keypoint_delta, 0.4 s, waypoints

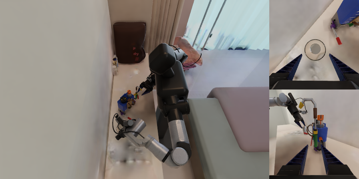R 49 1023 742, -66 -1 -75, -75 0 66, 47. L -83 1020 395, -33 87 37, 74 0 67, 103. Camera 1118, 0 79 61, 100 0 0

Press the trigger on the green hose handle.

R500500500503500497496500503 L511469486505501504498500498
